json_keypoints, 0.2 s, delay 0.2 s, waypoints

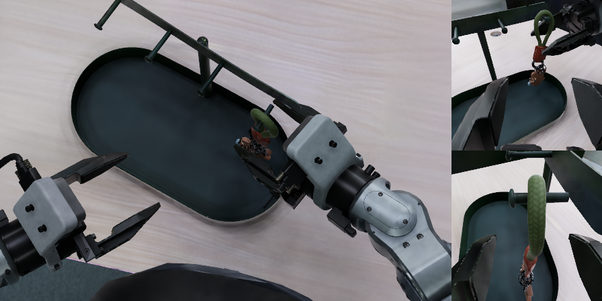R 276 15 146, 43 84 -34, 89 -46 -1, 59. L 179 124 190, 70 -67 -26, -69 -72 1, 54. Camera 114 16 807, 19 5 -98, 25 -97 0
{"right": {"points": [224.6, -84.9, 187.4, 240.8, 33.5, 146.3, 311.1, -2.8, 145.7]}, "left": {"points": [95.7, 204.1, 221.0, 153.8, 97.1, 190.1, 205.0, 150.8, 189.6]}}

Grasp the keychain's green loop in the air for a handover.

{"right": {"points": [224.5, -83.9, 187.5, 267.2, 21.0, 146.5, 285.0, 11.8, 146.3]}, "left": {"points": [95.6, 204.3, 221.5, 153.7, 97.3, 190.3, 205.1, 151.3, 190.1]}}
